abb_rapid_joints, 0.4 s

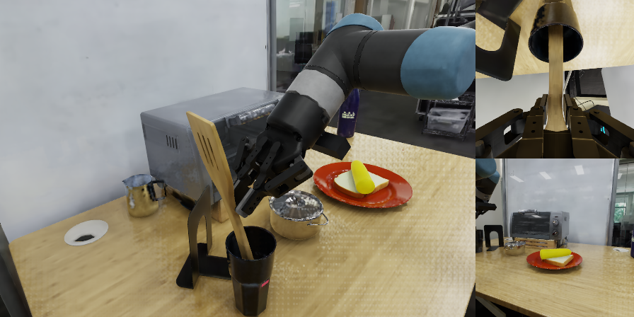R joints -186 -99 125 -114 -42 89, 417 272 213, 7 74 -67, -99 10 1, 19. Camera 168 490 423, 69 -59 -41, -65 -76 -2
MoveAbsJ [-186.4,-99.0,124.6,-114.4,-42.1,89.3], vmax, fine, tool0;
g_MoveTo 19.3;

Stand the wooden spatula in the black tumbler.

MoveAbsJ [-186.8,-96.8,127.6,-119.0,-42.1,88.7], vmax, fine, tool0;
g_MoveTo 0.0;
